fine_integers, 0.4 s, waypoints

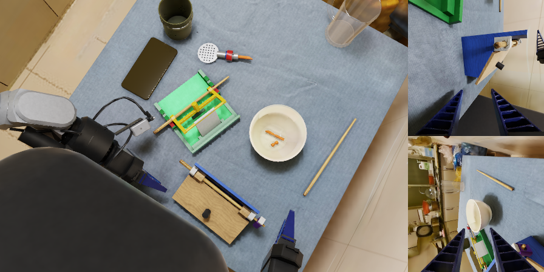R 218 -226 161, 88 7 -47, -45 -18 -87, 42. L 138 46 52, 4 -87 -50, -7 -50 86, 49. Camera 167 -56 904, 14 9 -99, 52 -85 0
21806,-22567,16076,-17355,13762,-9725,4180,13841,4582,5195,20922,-492,895,4852

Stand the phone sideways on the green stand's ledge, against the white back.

21807,-22566,16078,-17358,13764,-9724,4238,17167,9121,7994,22126,1547,5357,5048
